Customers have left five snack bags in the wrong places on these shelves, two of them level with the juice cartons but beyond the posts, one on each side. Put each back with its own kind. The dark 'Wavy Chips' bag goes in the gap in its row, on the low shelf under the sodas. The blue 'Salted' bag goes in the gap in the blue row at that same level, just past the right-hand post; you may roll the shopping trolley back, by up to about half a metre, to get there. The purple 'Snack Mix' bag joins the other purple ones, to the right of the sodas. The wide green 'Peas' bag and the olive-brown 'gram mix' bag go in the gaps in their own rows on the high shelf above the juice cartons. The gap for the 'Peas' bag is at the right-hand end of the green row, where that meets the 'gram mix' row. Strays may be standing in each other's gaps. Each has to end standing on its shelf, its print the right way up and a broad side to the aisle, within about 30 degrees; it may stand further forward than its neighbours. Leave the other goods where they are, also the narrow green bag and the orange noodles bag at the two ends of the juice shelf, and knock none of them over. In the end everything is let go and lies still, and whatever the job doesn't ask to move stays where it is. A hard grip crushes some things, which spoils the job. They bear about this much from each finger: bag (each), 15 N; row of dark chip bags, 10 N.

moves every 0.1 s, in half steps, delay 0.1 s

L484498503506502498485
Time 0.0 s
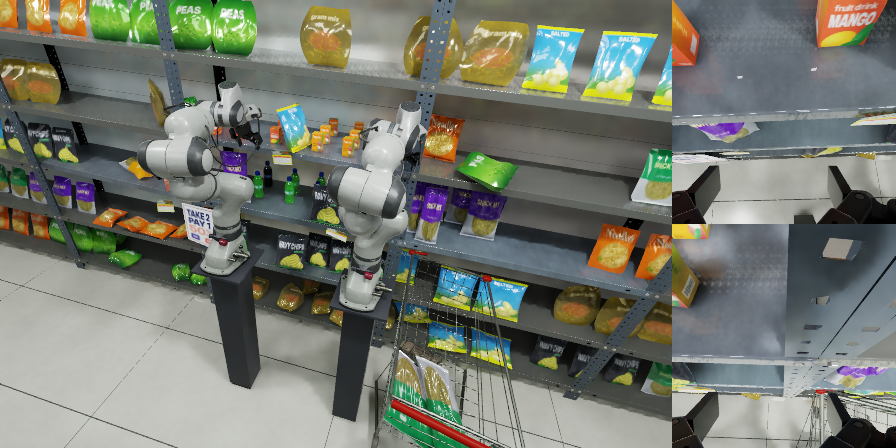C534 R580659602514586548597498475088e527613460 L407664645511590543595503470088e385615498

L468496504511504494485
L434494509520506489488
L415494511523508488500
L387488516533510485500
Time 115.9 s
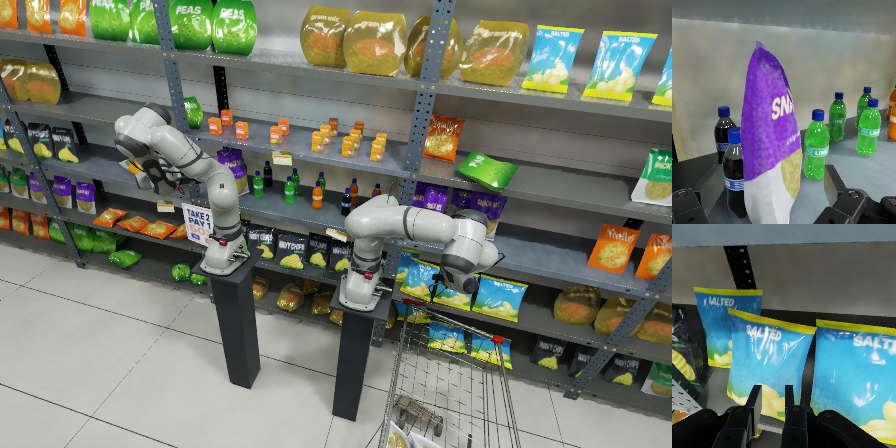C534 R650791582500558581599509493027e612662475 L346714672573514567568499426083e335614554

R501346477502520487540
R500346475503518489534
R501346479498518488524
R499348479497516490514
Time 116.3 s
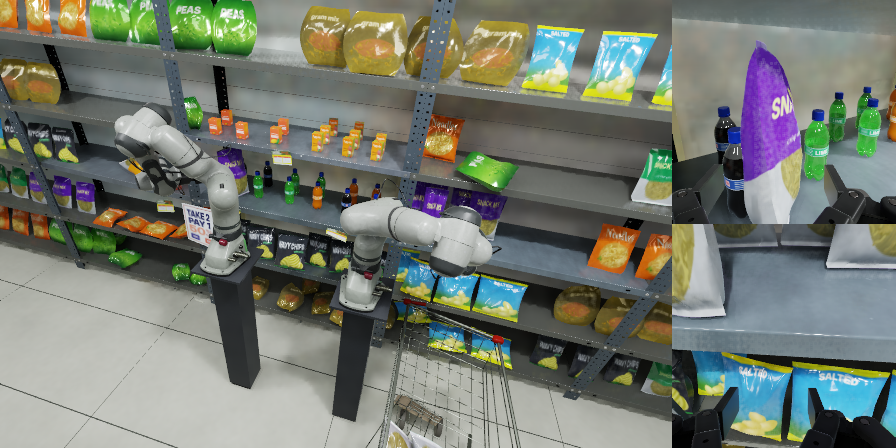C534 R652760578516556581598501480065e596649459 L346714672573514567568499426083e335614554

R499348479497518490505
R501348477497516490500
R501346477495516491500
R496352482494514496500
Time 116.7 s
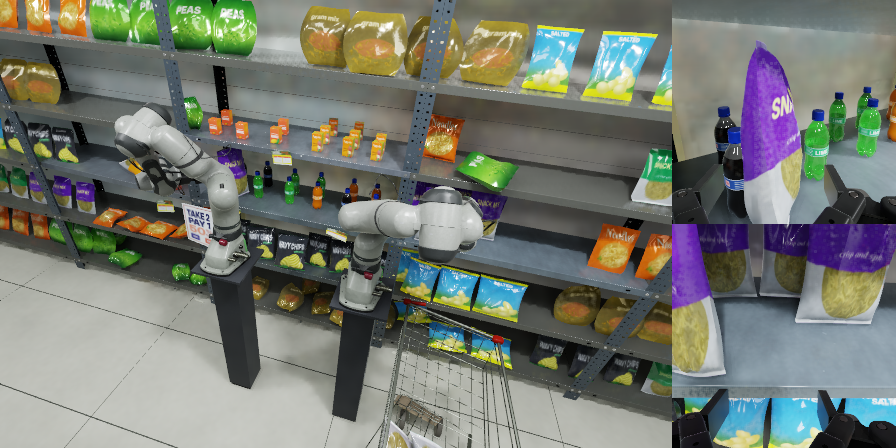C534 R654729573530555577594493468075e579631456 L346714672573514567568499426083e335614554

R497356484496512495500
R497370484497510497500
R496380482497510499500
R496384487494508502500
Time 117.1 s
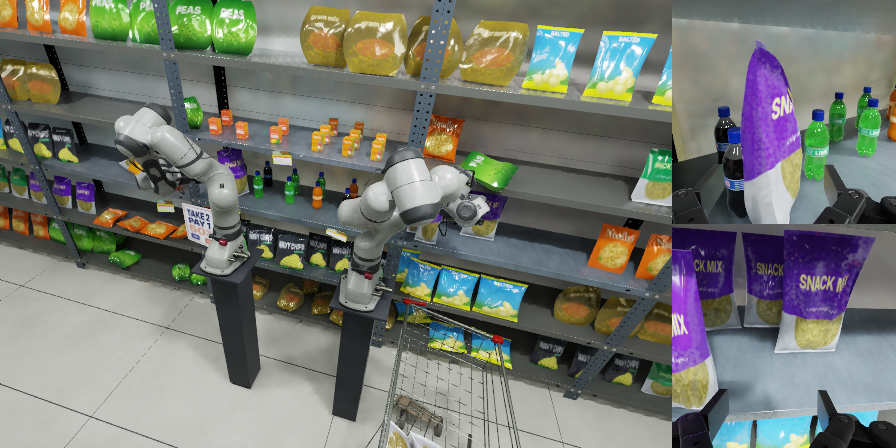C534 R655699571539556573591489460075e555608465 L346714672573514567568499426083e335614554

R499378490494508502500
R499368490493508504500e368470573
R501360489494510506500e385490559
R502356493495508510500
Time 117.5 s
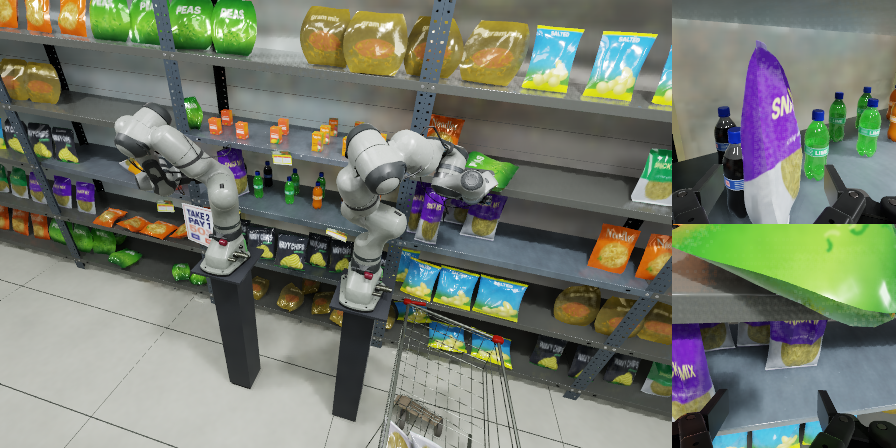C534 R656672569543558569588488455075e530597481 L346714672573514567568499426083e335614554

R503358497495506510500
R506374500496506512500
R504388501496506514500
R507414502496504512500
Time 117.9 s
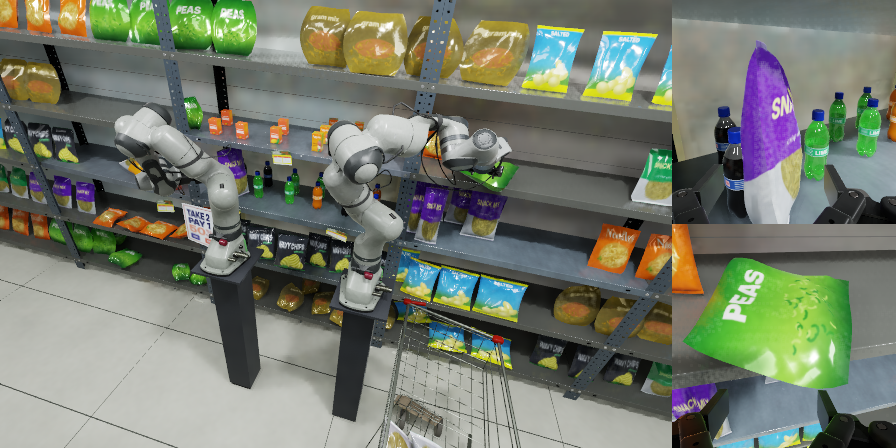C534 R657642569542562566587493451075e518597489 L346714672573514567568499426083e335614554

R509428501497502511500
R507454502499502509500
R504468501498502507500
R504478499
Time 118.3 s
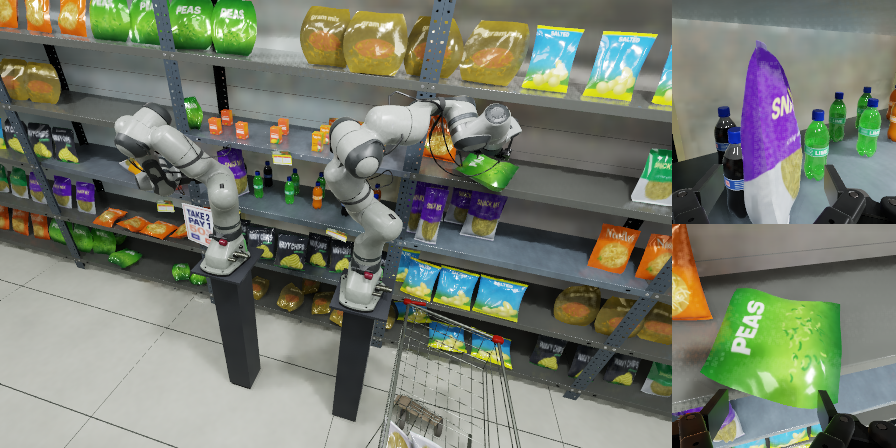C534 R658628570539565566587499450075e519595493 L346714672573514567568499426083e335614554

R504480501497502505500
R504492499
hold
R502508499
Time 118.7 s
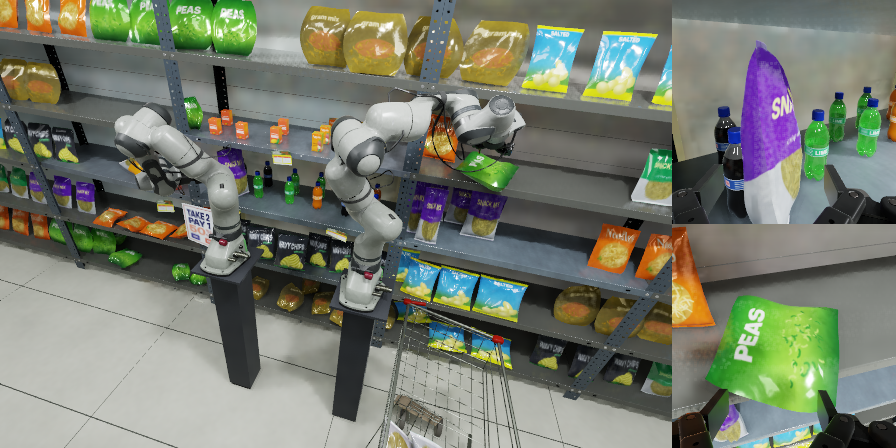C534 R658623570538566565586500450075e520594494 L346714672573514567568499426083e335614554

R501506497
R502504499
hold
hold
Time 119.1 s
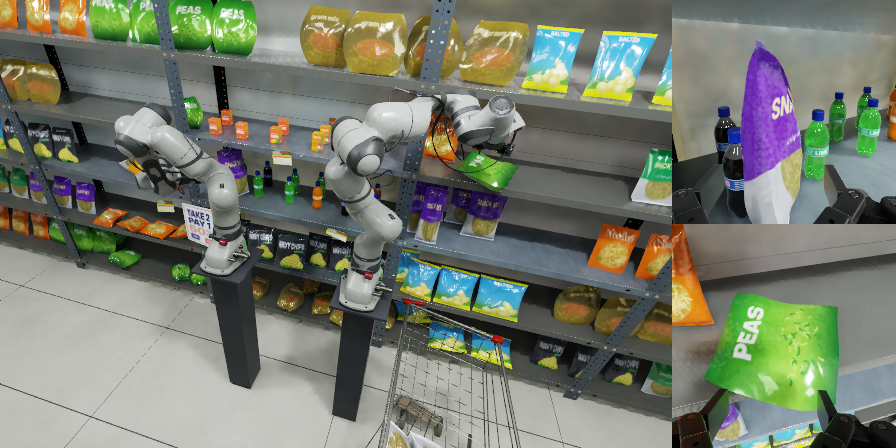C534 R658624570538566565586500449075e520594494 L346714672573514567568499426083e335614554

hold
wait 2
R509506516
R519512534502502499500
R531518555502504499500
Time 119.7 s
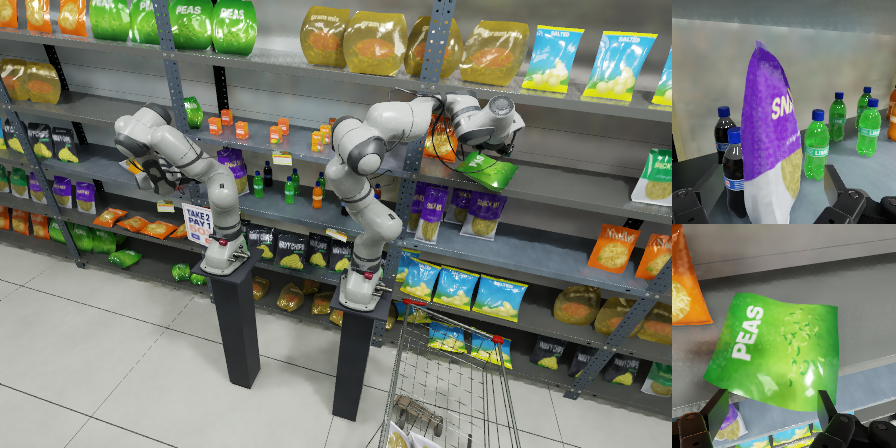C534 R659625572538566564586500449075e521593495 L346714672573514567568499426083e335614554

R535520562503506497500
R528514552
R527514550504504499500
R530516553502504499500
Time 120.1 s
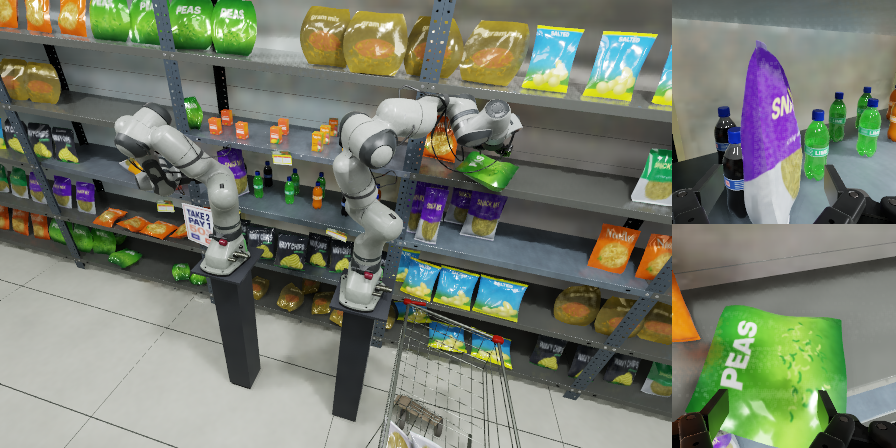C534 R665629583541565564584500446075e528590500 L346714672573514567568499426083e335614554

R531516555502504499500
R531518557502506499500
R530514553504506499500
R528514552
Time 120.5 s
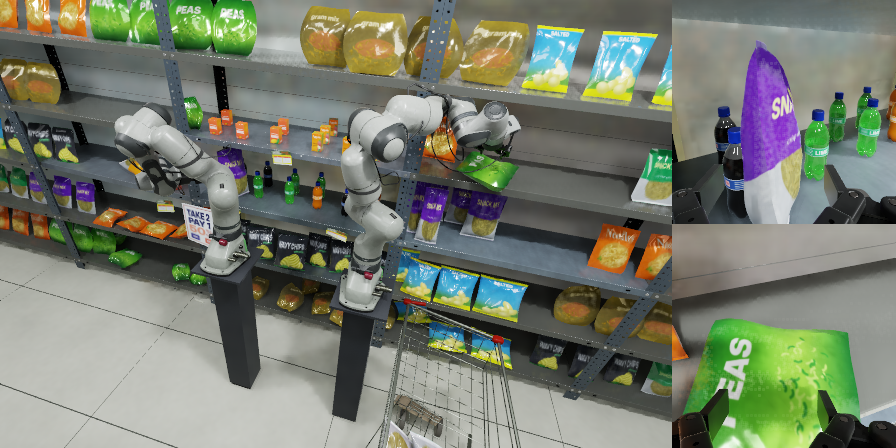C534 R671633594544564563582500443075e536588506 L346714672573514567568499426083e335614554

R533518555504504499500
R535516556504506499500
R530514553
R534514554501504497500
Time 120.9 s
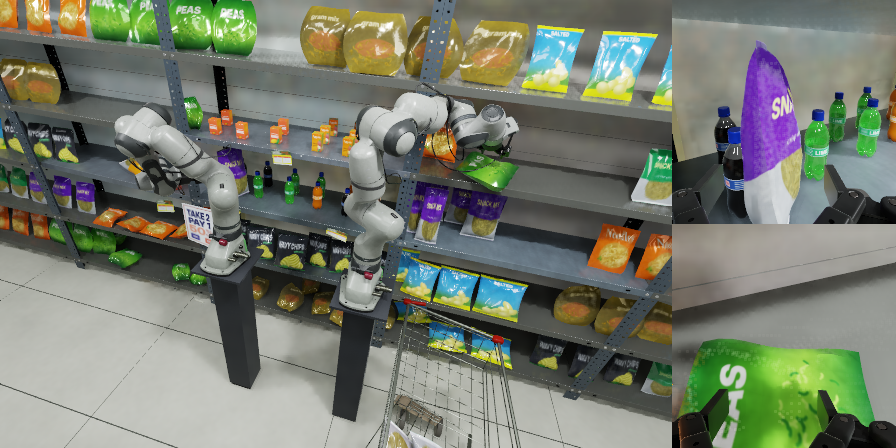C534 R678637605546563562580500440075e544587513 L346714672573514567568499426083e335614554

R540506552
R538508551502504499500
R538510553
R540508550502504499500
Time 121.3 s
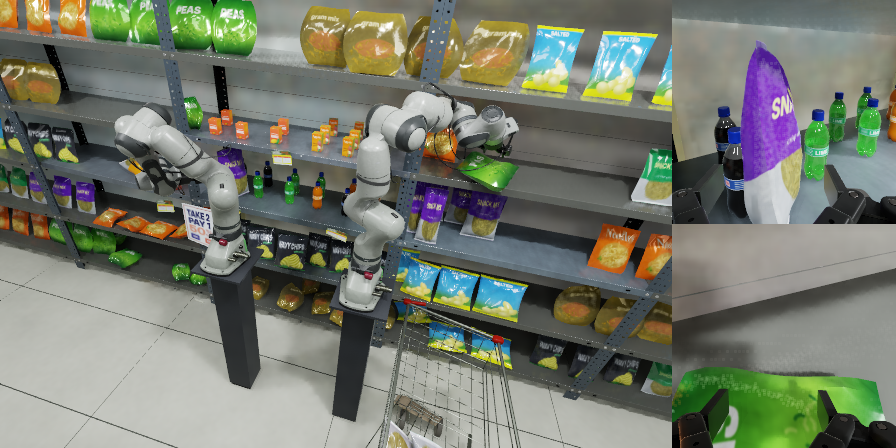C534 R685640615548562561579500438075e552587521 L346714672573514567568499426083e335614554

R537506549
R539518548496502501500
R536526547493502504500
R529528539494500506500
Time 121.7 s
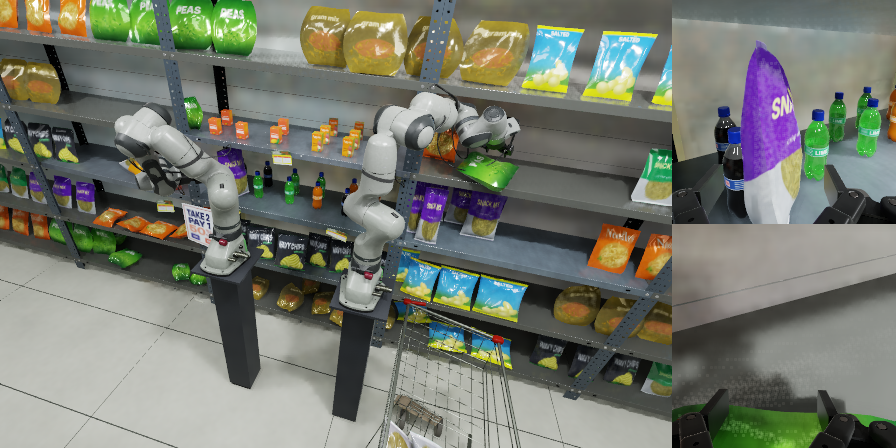C534 R692643625549563560577500437075e560589529 L346714672573514567568499426083e335614554

R521524527496500506500
R510516511
R508516510497500503500
R500514500
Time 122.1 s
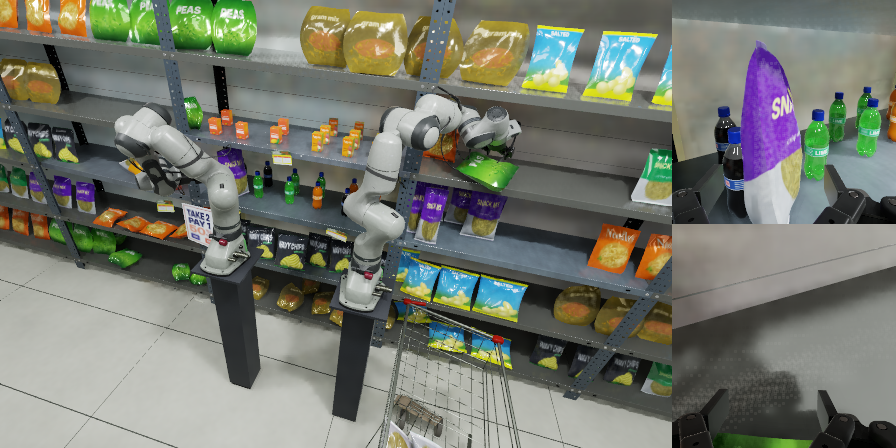C534 R696648630547567558577501437075e566591534 L346714672573514567568499426083e335614554

R492504490
R481494481500496500500
R476496478
R477500482500492500500
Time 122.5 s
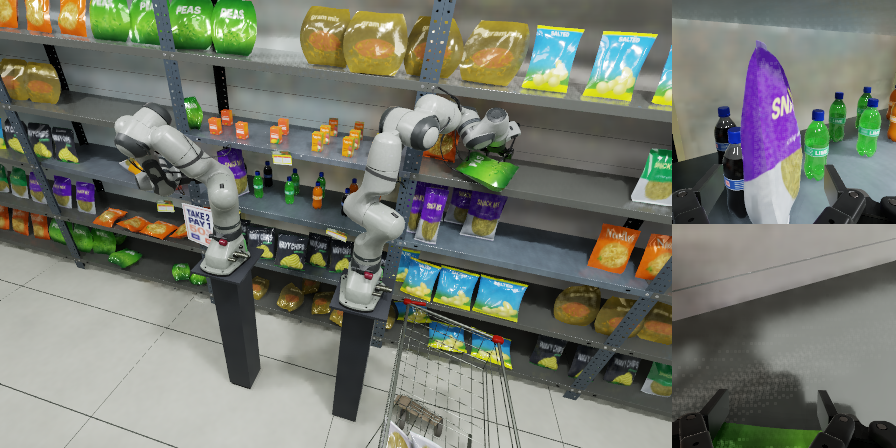C534 R694649628546568557578500437075e565591533 L346714672573514567568499426083e335614554

R478500484500490500500
R484500490500494500500
R486500490500494500500
R487502492
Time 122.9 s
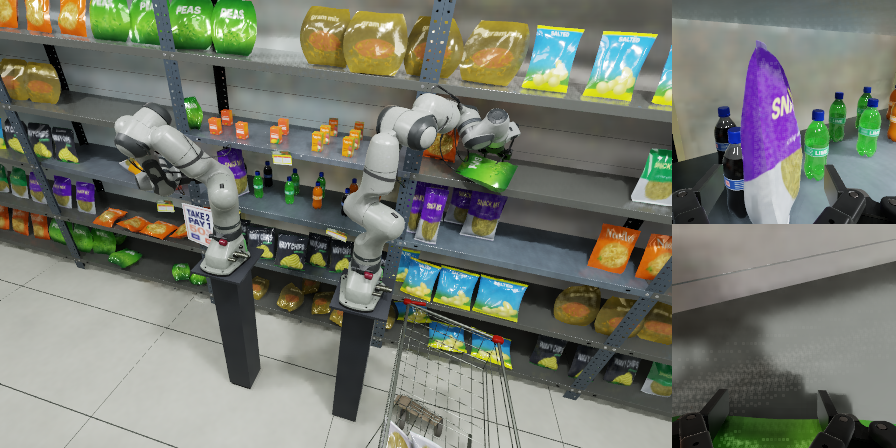C534 R691649625543568559581500441075e562590531 L346714672573514567568499426083e335614554

R487500492500494500500
R486500490
R487500492501494502500
R484500490501494502500
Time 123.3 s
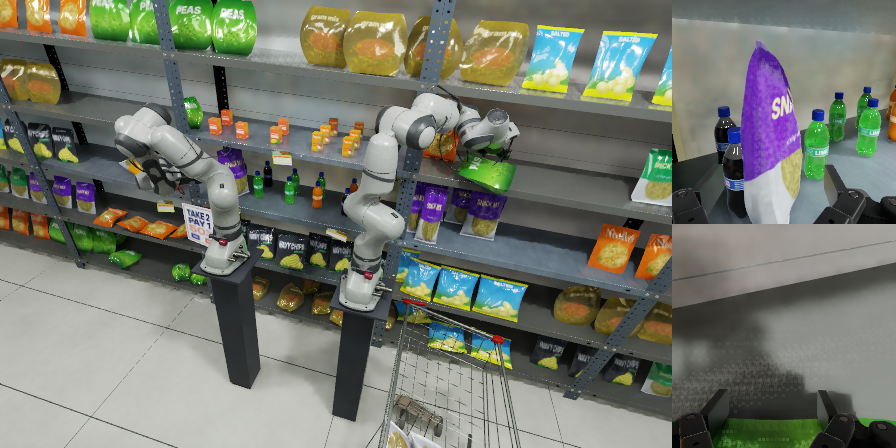C534 R689649624542568561583500444075e561589529 L346714672573514567568499426083e335614554

R484500489501492502500
R489500493
R495502497
hold
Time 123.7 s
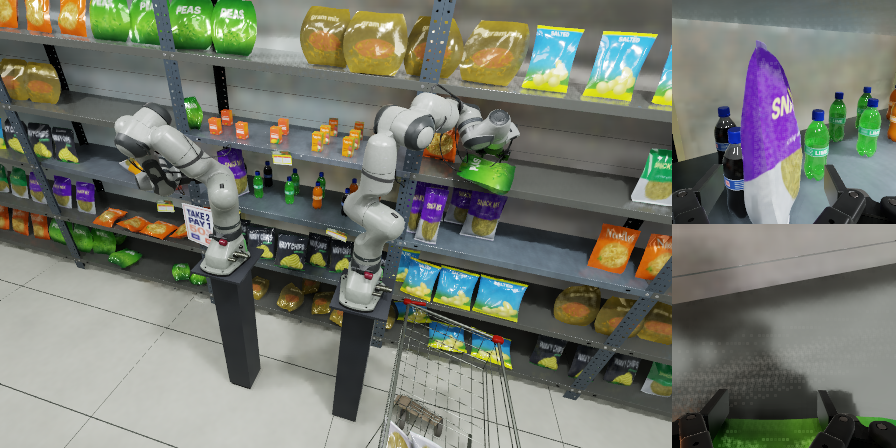C534 R687649622539568562585501447075e559589528 L346714672573514567568499426083e335614554

hold
R496486493500506500500
R494470487500510500500
R481454466499516498500
R469452449500518500500
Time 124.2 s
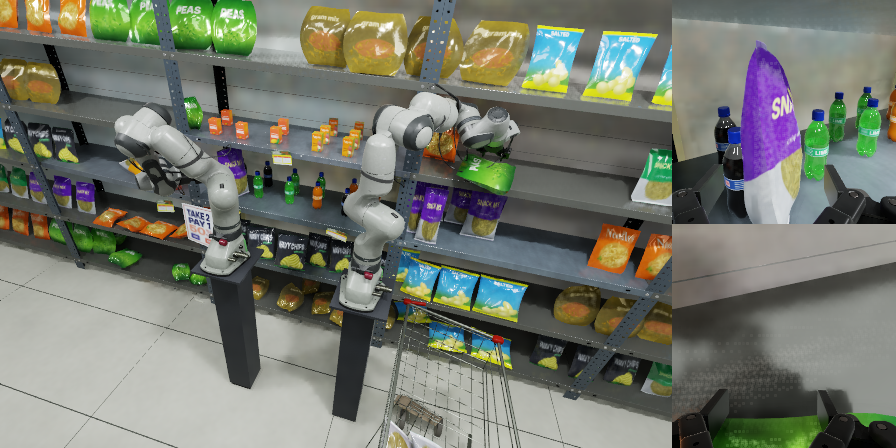C534 R686645620542568560582501442075e557588525 L346714672573514567568499426083e335614554

R458462423503516501500
R452468411505514503500
R453476400513512506514
R450480399518510511514
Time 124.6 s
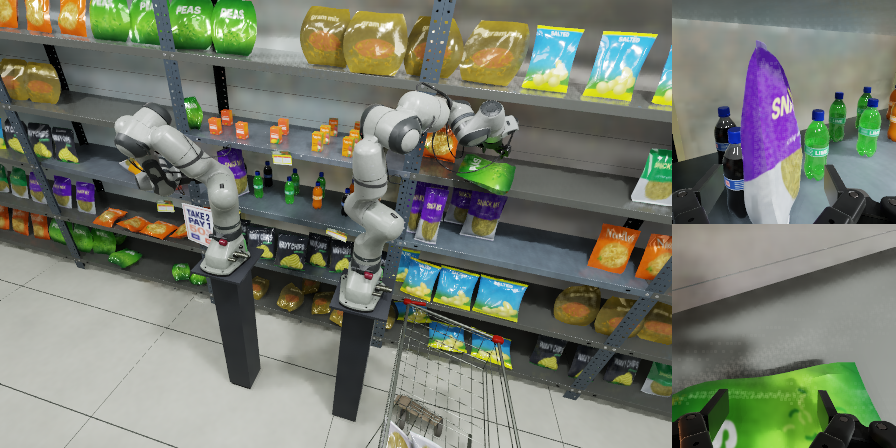C534 R679637605548566557574504433076e545587514 L346714672573514567568499426083e335614554

R455486407528510514511
R459490414530510515500
R459496421538514519500
R457500421546516525500
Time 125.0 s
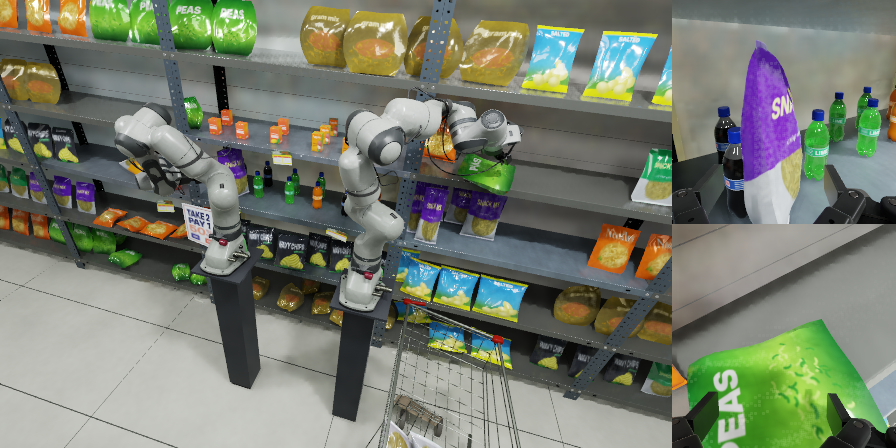C534 R670634586547559565566526429088e531590500 L346714672573514567568499426083e335614554

R459506431550516524500
R461512445547514521500
R466522461547518522500
R465528463553520527500
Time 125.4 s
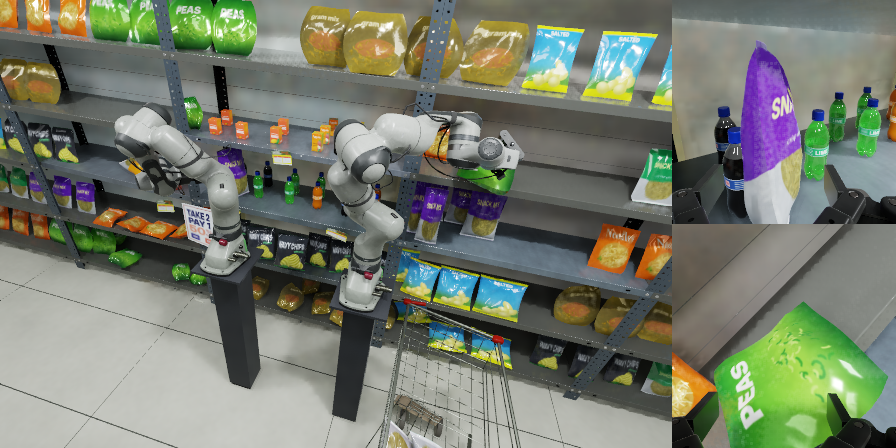C534 R663636572547543577549560437088e522597486 L346714672573514567568499426083e335614554

R465534469555522526500e480556412
R466536473554520524500e487566408
R469540489552520525500
R473544496552520525500
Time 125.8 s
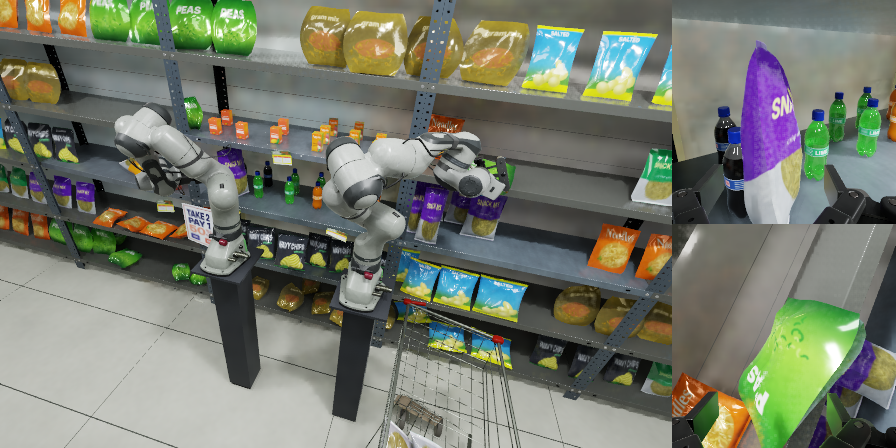C534 R656643566553522582525588461088e518607471 L346714672573514567568499426083e335614554

R480542502542518520500
R484538507537514515500
R490526508527510512500
R492522509520508508500
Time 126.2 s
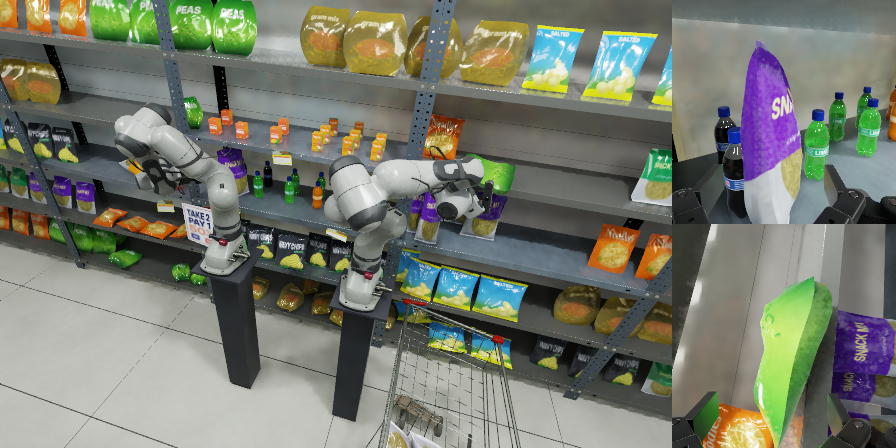C534 R652651566560506580508599487088e521615460 L346714672573514567568499426083e335614554

R495518510515506506500
R497516509513506506500
R497508505508504504500e505502496
R500502500e504506492
